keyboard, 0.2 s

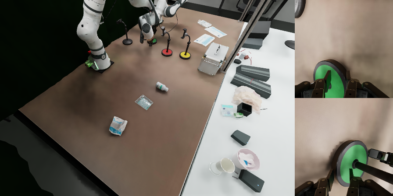R 56 731 1261, 18 72 68, 8 -69 72, 33. L 53 731 1370, -31 83 -46, 44 55 71, 33. Camera 765, 1 82 57, 100 -1 0

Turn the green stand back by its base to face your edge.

R> a9 r1 w2 x1 L> d6 f1 s6 x1
